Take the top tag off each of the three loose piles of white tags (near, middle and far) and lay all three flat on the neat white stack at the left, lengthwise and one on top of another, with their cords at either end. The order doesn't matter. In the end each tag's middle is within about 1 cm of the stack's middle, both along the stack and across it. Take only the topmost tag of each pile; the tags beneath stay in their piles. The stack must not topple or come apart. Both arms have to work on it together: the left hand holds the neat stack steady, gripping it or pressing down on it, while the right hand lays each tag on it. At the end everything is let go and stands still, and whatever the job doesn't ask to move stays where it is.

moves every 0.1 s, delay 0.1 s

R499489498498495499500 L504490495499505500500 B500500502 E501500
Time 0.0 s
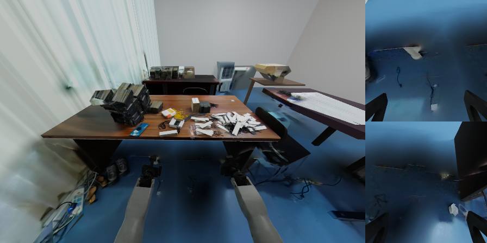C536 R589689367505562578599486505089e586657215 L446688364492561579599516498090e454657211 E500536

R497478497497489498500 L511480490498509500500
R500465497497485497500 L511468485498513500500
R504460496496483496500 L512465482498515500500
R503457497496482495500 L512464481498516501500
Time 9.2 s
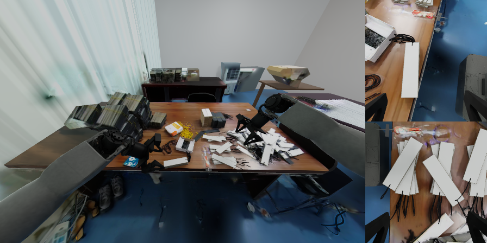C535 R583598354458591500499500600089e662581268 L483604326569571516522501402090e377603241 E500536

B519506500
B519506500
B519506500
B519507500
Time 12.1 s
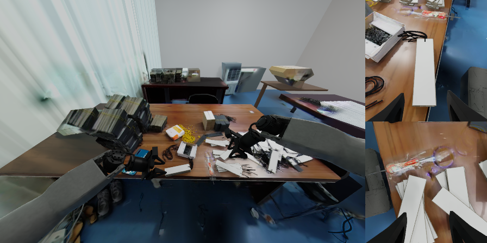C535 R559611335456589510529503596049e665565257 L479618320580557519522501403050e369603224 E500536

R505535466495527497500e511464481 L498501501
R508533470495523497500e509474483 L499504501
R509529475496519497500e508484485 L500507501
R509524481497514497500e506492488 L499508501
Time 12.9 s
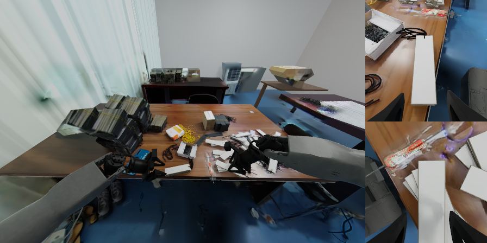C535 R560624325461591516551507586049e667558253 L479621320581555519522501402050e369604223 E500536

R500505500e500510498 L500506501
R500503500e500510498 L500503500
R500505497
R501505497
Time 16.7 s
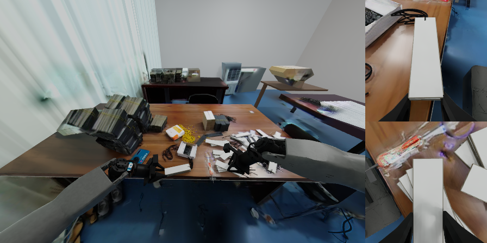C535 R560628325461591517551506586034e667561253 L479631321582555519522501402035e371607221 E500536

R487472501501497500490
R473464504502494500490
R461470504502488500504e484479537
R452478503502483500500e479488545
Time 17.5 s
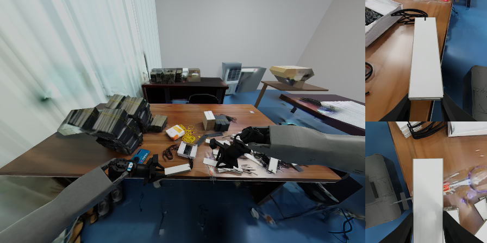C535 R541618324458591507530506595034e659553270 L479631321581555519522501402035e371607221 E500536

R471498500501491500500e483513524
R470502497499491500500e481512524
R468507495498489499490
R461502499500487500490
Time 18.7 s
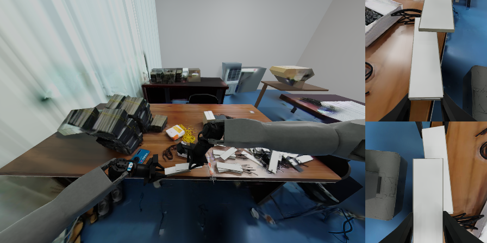C535 R506619323459590487485507599034e632556299 L479631321581555519522501402035e371607221 E500536

R477499500501494500490e480512513
R482507497
R487514495498500499504
R487508498
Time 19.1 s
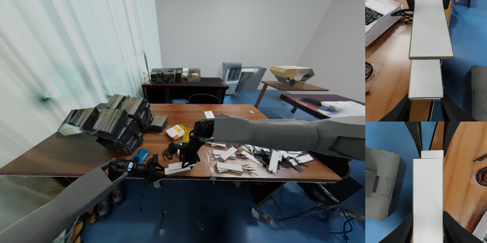C535 R498619323460590485477506597034e624557304 L479631321581555519522501402035e371607221 E500536

R488504498
R492501500500499500490
R496503500
R499505501500500500504e499510500
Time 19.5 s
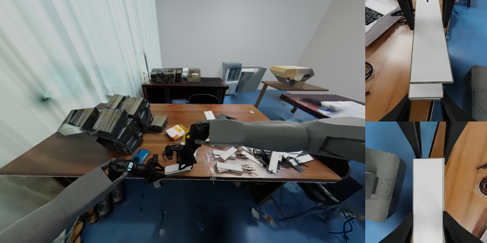C535 R495621323460590485476506597034e621560305 L479631321581555519522501402035e371607221 E500536

R499505500e500511499
R500508498
R501507499500500500490
R501505501
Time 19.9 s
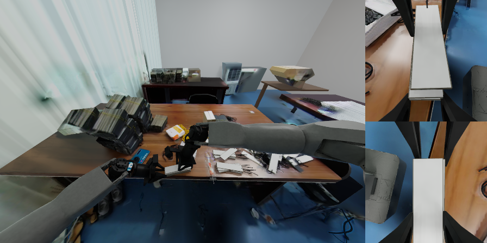C535 R494623323460590485476506597034e621562305 L479631321581555519522501402035e371607221 E500536

R500502500500500500504
hold
hold
R500499501500500500490
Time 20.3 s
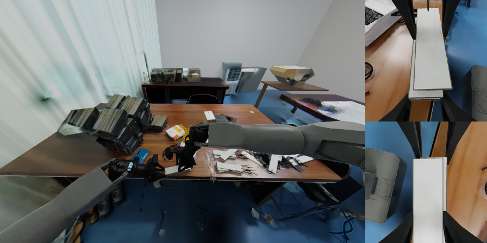C535 R494624322460590484476506597034e621563305 L479631321581555519522501402035e371607221 E500536

R499501503
R498503504500501500504
R498505503
R497506501
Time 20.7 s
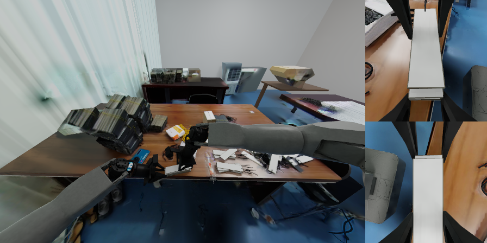C535 R495625324460590485477506597034e621563305 L479631321581555519522501402035e371607221 E500536

R498504500500500500490
R498502500
R499500499500500500504
hold
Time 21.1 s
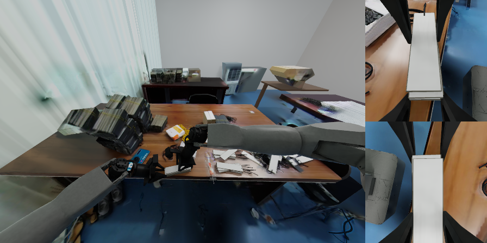C535 R494626324460590485477506597034e620564305 L479631321581555519522501402035e371607221 E500536

hold
R499500500500500500516
R499500500500500500516
R499500499500500500511
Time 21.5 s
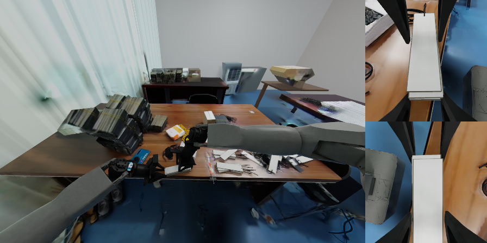C535 R494626324460590485477506597043e620564305 L479631321581555519522501402035e371607221 E500536

hold
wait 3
R500492500
R500484500
R511475509500502500500
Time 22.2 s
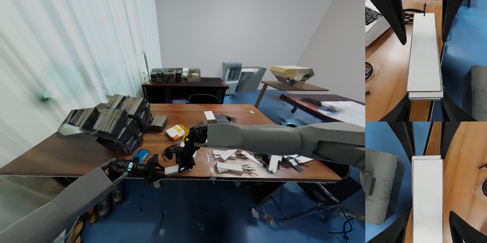C535 R494626324460591485478506597049e621564305 L479631321581555519522501402035e371607221 E500536

R523468518500504500500
R532478526501508500500
R536490529501510500500
R534498525499510499500
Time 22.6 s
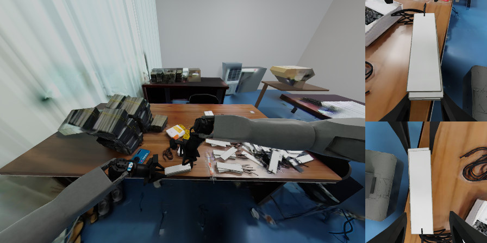C535 R501617330459590488482505598049e625559303 L479631321581555519522501402035e371607221 E500536

R533500523499509499500
R532499524500509500500e520505485
R533499524500509500500e519506485
R534501524500509500500
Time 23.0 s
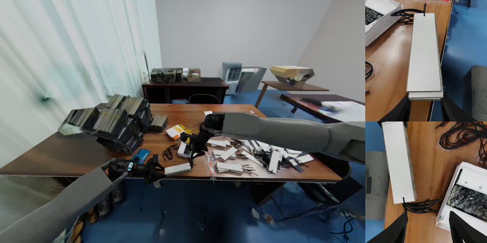C535 R512616339458590493494505600049e633559298 L479631321581555519522501402035e371607221 E500536

R535502523499508499500
R533500523499508500500
R533500524500508500500
R533499524500508500500
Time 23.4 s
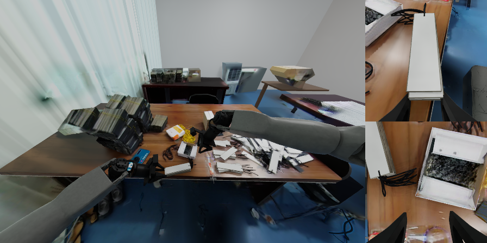C535 R524617348458591496505507600049e639560293 L479631321581555519522501402035e371607221 E500536

R533498523500508500500
R533498524501508500500
R533498524501508500500e511504489
R533498524500508500500e510505490
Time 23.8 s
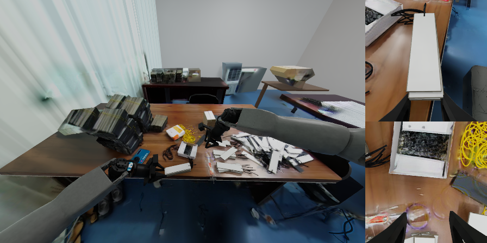C535 R536617357458591501516506599049e643560289 L479631321581555519522501402035e371607221 E500536

R533500522499510500500
R533503521499511500500
R530503519499510500500
R524506516500506500500
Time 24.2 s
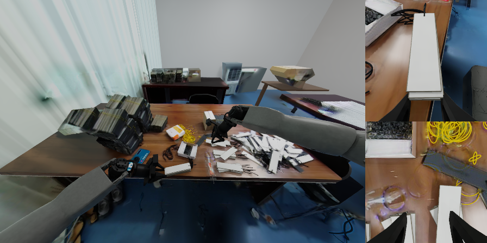C535 R547617366458591506527506596049e646561286 L479631321581555519522501402035e371607221 E500536

R518510512
R514511508
R510509505
R506508502
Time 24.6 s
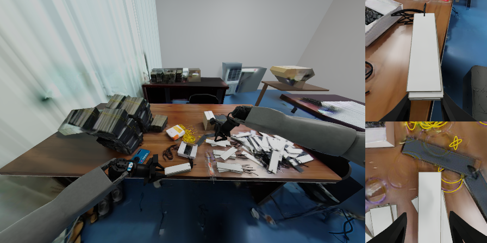C535 R553620371458590508531506595049e647562285 L479631321581555519522501402035e371607221 E500536

R503507501
R503509500
R502509500
R502507500
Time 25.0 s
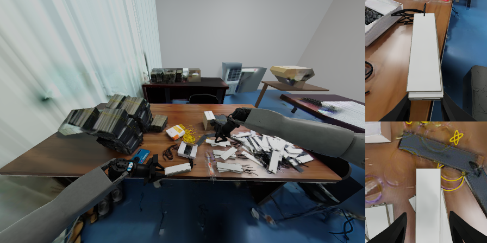C535 R554623371458590508531506595049e647563285 L479631321581555519522501402035e371607221 E500536

R502506501
R502507501
R502506501
R502504500
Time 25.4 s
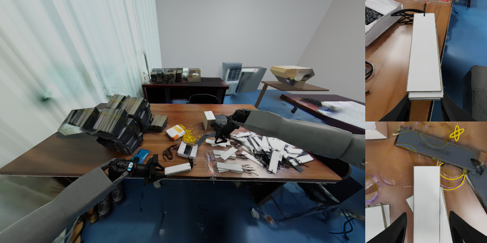C535 R554625371458590508532506595049e647564284 L479631321581555519522501402035e371607221 E500536

hold
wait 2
R501502501
R501504500
R501506500
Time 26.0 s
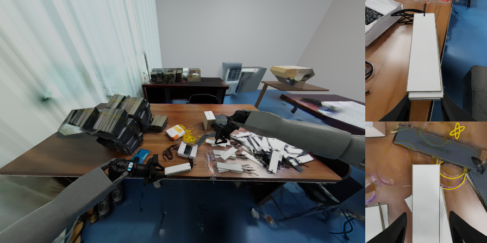C535 R555626371458590508531506595049e647565284 L479631321581555519522501402035e371607221 E500536

R500508499
R500505499
R499502499
hold
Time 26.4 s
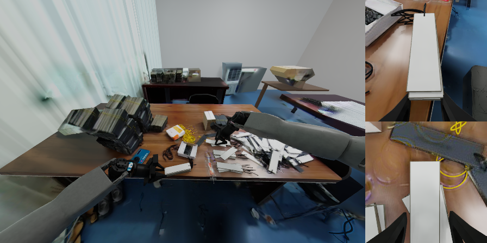C535 R555628371458590508532506595049e647565284 L479631321581555519522501402035e371607221 E500536

hold
hold
R499500500500500500478
R499500500500500500478
R499500500500500500489
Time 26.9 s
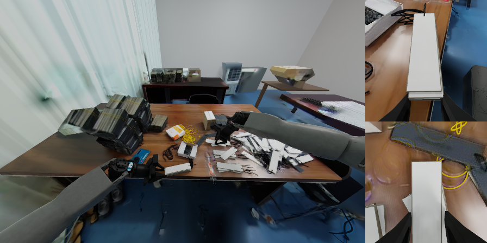C535 R555628371458590508532506595036e647565284 L479631321581555519522501402035e371607221 E500536

R500500500500500500494
R500500500500500500493
R500500500500500500493
R500500500500500500504
hold
R500500500500500500490
hold
R500492500500500500504
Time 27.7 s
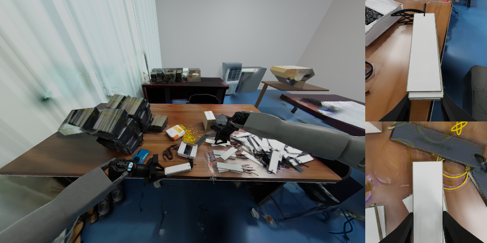C535 R555628371458590508532506595034e647565284 L479631321581555519522501402035e371607221 E500536

R500484500
R492471493
R483459487500499500500
R474469481500494501490
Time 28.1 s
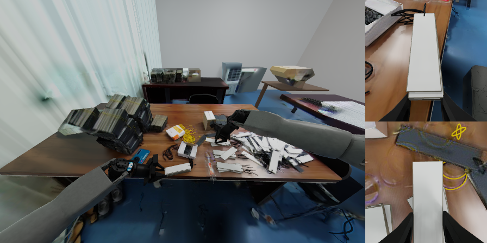C535 R553623370459591508532506595034e646564285 L479631321581555519522501402035e371607221 E500536

R472485479500491501490
R474496479500490500504
R472500477500490499500
R469497477500491500500
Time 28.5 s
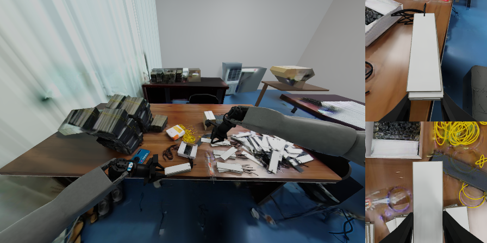C535 R543617362458591503521506597034e645561287 L479631321581555519522501402035e371607221 E500536

R468496477500492500490
R469496477500492500504
R469497476500492500500
R470497477500492500500
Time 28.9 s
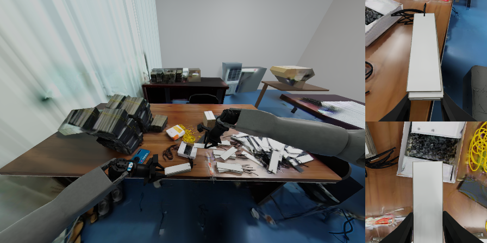C535 R531617352458591498510507599034e642561290 L479631321581555519522501402035e371607221 E500536

R470498477500492500490
R469498476500492500490
R469499476500492500504
R469499476500492500500
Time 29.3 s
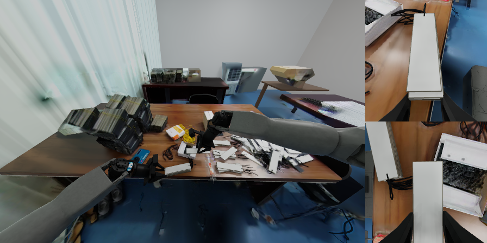C535 R519617343458590493499507600034e637561294 L479631321581555519522501402035e371607221 E500536

R470499477500492500500
R470499476500492500500
R470499476500490499490
R470500476500489499504
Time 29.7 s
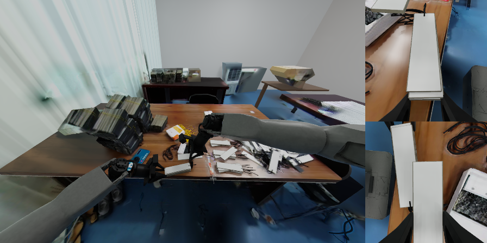C535 R508616334458590489487506599034e630562299 L479631321581555519522501402035e371607221 E500536

R473500479500490500500
R484498488500494500500
R488502492
R489505494500500500490
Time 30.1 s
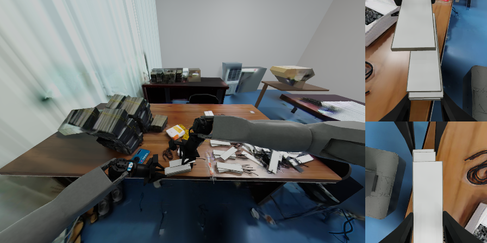C535 R498617327460590484477506597034e623562304 L479631321581555519522501402035e371607221 E500536

R488506492500500500504
R489507491
R491504492
R495501496
